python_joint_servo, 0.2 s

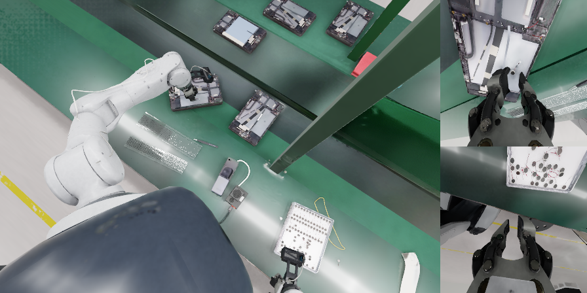R joints 54 -56 -92 -131 23 12 11, 271 -272 122, 13 11 -98, 64 -77 0, 17. L joints 79 -39 -86 -76 38 -17 -71, 363 526 45, 16 -3 -99, -13 -99 1, 17. Camera 199 14 1029, 14 24 -96, 85 -52 0
right.servo_j([0.945, -0.977, -1.606, -2.285, 0.394, 0.204, 0.186])
right.gripper.move(0.017)
left.servo_j([1.377, -0.673, -1.507, -1.334, 0.667, -0.299, -1.236])
left.gripper.move(0.017)

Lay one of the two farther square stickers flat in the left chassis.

left.servo_j([1.465, -0.613, -1.590, -1.461, 0.601, -0.256, -1.294])
left.gripper.move(0.023)
